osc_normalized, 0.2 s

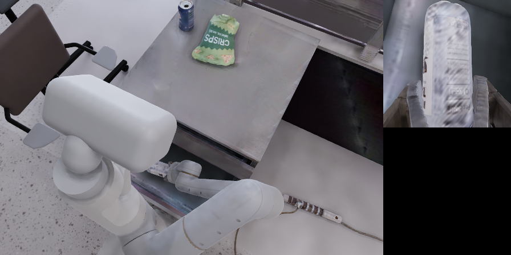R 274 36 -402, 12 49 -86, 96 15 22, 63. Camera -32 -256 970, 37 20 -91, 48 -88 0

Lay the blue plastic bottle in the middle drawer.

[0.005, 0.056, -0.083, 0.075, 0.010, -0.024, 0.44]
